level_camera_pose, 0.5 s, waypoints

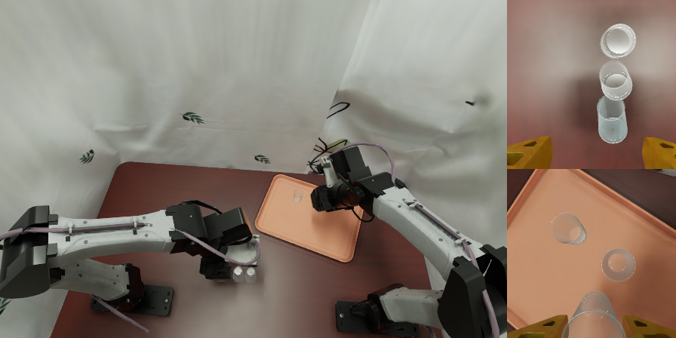R 205 745 399, -20 90 39, 96 11 26, 30. L -54 766 236, 23 97 5, -4 6 -100, 51. Camera 871, 1 83 55, 100 -2 0
R551686350480590539596511526030 L487691309523597505496506400051

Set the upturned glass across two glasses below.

R540677347440573534580553526029 L484685314559581503499504400052
